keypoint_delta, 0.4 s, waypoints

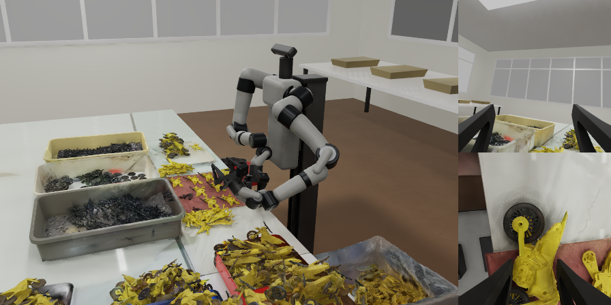R 104 794 1637, -9 95 -31, -95 -17 -25, 40. L -32 600 1524, -56 -63 54, 76 -12 64, 70. Camera 825, 0 34 94, 100 0 0

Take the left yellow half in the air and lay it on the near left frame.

R498501501484499496510502503 L500500500503499503496500497
